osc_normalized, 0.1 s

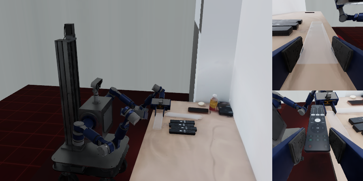R 468 -291 107, 9 86 -50, 99 -11 0, 41. L 572 -55 20, 4 -97 -24, -100 -5 1, 52. Base. Camera 769 -1820 856, -20 92 -34, 98 21 0

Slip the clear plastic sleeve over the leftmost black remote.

[0.000, 0.000, 0.000, 0.000, 0.000, 0.000, 1.00, -0.003, 0.003, 0.013, 0.000, 0.000, 0.000, 0.75, 0.000, 0.000, 0.000]
